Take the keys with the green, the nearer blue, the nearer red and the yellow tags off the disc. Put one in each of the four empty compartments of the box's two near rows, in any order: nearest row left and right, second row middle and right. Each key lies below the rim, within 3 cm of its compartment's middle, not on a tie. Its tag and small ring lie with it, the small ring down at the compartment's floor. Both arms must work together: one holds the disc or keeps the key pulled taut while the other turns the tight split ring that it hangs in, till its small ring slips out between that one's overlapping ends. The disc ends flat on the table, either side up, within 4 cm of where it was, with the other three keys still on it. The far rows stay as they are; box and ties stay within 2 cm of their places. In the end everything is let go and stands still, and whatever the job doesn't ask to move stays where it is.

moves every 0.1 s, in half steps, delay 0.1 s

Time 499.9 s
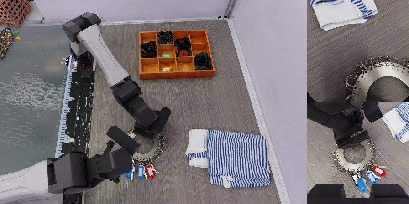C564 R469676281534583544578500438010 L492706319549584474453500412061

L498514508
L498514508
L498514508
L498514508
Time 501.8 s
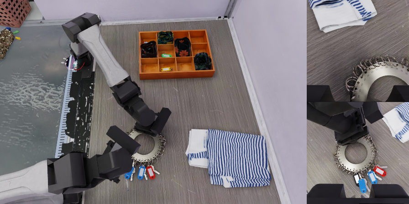C564 R469676281534583544578500438010 L493706319550582473452501412029

L490508508
L490508508504500504490
L490508508504500504490
L490508508504500504490
L490508508504500504490
L488508507504500506490
L488508507504500506490
L488508507504500506490
L488508507504500506490
L488508507504500506490
R500500502 L487492511504498506490
L487476513504498506490
R500500504 L485460515504496506490
R500500504 L485446519504496506490
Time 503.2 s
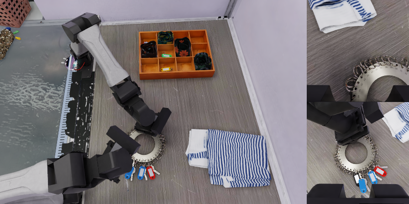C564 R469676281534583544578500438010 L493706319550582473452501412029

R500500506498498500500 L487432519502496504490
R500500506 L489418518500494502490
R499498526496496502500 L488412533496492500490
R500496542494496504500 L492408548492490496490
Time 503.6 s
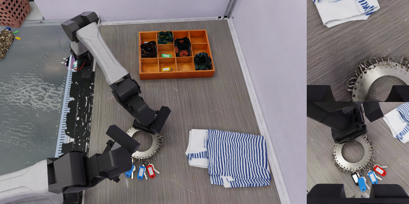C564 R469676281534583544579500439010 L491704322546586478453503412028

R501492560492494504500 L489408562490488494490
R507486566490496502500 L490416576490488494490
R511484571490498500500 L492426578492486496490
R513484573490500500500 L492432578492488496490
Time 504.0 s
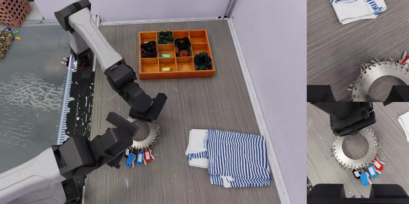C564 R466676291525587542584501446010 L488696332547586480456503410028

R513488575490500500500 L491434574490490496490
R510490577492500500500 L489434572490490494490
R510494581492498500500 L489432572490492496490
R508496582492498500500 L487434567488492495490
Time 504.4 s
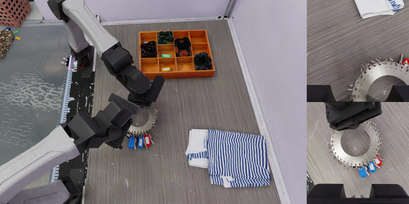C564 R466676303520591537587500451010 L486691345549586483462504408028

R508498584492496500500 L487440567488494495490
R506502584492496502500 L483448567490496496490
R506504578492496502500 L481460559490500496490
R505506570492496502500 L482472551490502498490
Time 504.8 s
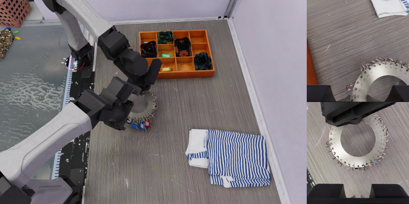C564 R466677315517593534590500456010 L485686356550585485467504406028

R501508564492496502500 L482478545490504498490
R497508562490494502500 L484480543490504496490
R495510560490494504500 L486480539488504493490
R496512552490496504500 L489476531488504493490
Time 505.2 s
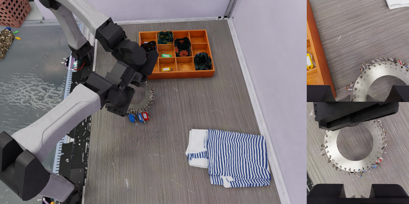C564 R467679328513594530592499461010 L481688367549586487467504406028

R496512540492496504500 L497474520486504491490
R495510530492498504500 L502472510486504491490
R495506526494498502500 L502474506486504491490
R495504522494498502500 L502472502486504491490
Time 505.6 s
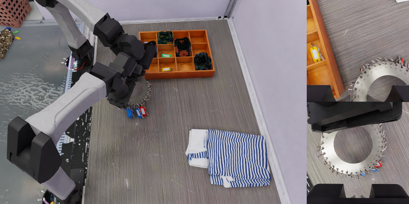C564 R467681334511596527593500463010 L479688373548587487467504406028

R495504520494498502500 L504472500486504489490
R495504518494498502500 L504470500486504489490
R495506518494498502500 L506472500488502489490
R495506518 L506472500488502489490
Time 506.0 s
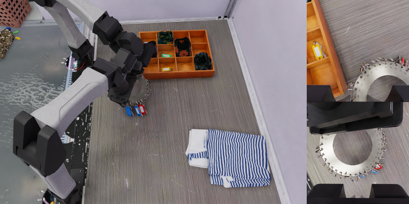C564 R467681338510596526594500465010 L478689376548587486467503406028

R495504514 L506472496488502489490
R498504508 L506472492486502491490
R498502504 L509470488486502491490
L509470486486502489490
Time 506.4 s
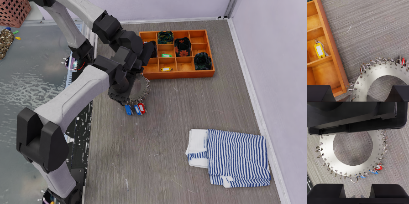C564 R466682340509596525594500466010 L477689378548587486467503406028

R498500504 L509470486488502489490
R498500504 L509470486488502489490
R498502504 L509470486488502489490
L509470486488502489490
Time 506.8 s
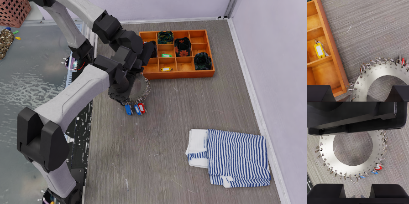C564 R466682340509596525594500466010 L477689378548587486467503406028

L509470486488502489490
L509470486488502489490
L509470486488502489490
L509474486488502491490
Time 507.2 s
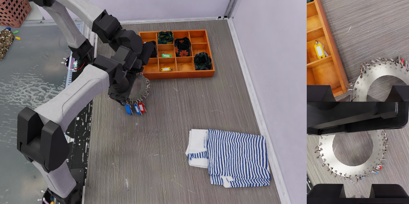C564 R466682340509597524594500466010 L478688377549586485466503406028

L506482490492500496490
L506492494
L504494496
L504494496
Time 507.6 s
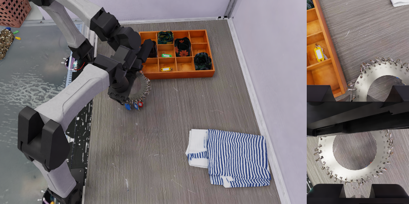C564 R466682340509597524594500465010 L478686376551584482466501406028

L504494496
L504494496
L504494496
L506494496
L504494498
L506494498
L506494498
L506494498
L504494498
L504494498
L504496498
L504496498
R506502498 L504496498
R514506497 L504496498
R518510495 L504496498
R520512497 L504496498
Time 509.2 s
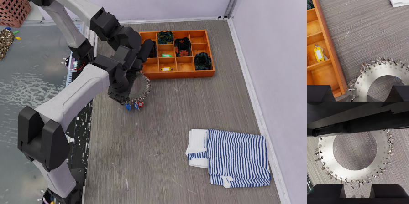C564 R466682340509597524594500465010 L478686376551584482465500406028

R522510495 L502498498
R522512499
R518512503
R516514509
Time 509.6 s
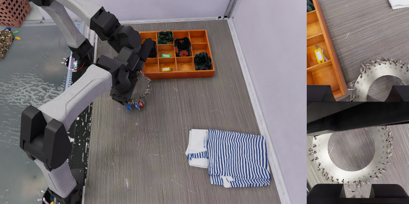C564 R468684339509597523594499465010 L479685376551584481466500406028

R516514511
R514510509
R514506507
R514502507
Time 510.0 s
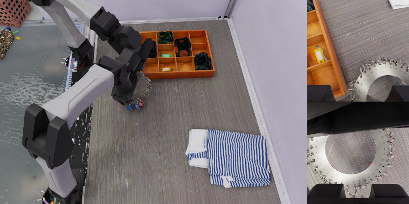C564 R468685340509597522594500465010 L479685376551584481466500406028

R512502507
R512502507
R512502507
R512502507
R512502507
R512502507
R508502504
R504502504
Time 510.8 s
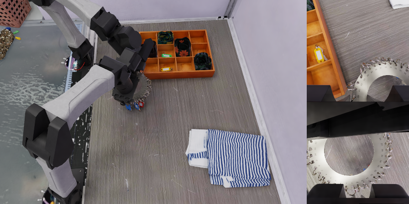C564 R469685340509597523594499465010 L479685376551584481466500406028

hold
hold
hold
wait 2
R496498496500500502539
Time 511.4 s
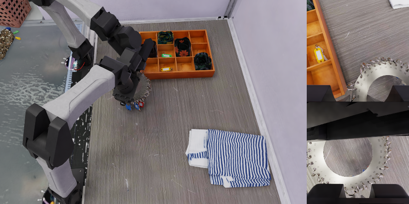C564 R470685340510597524594499466010 L479686376551584481466500406028

R494496492500500502539
R484498491500494502526
R478500491500488502500
R470502491498482502500
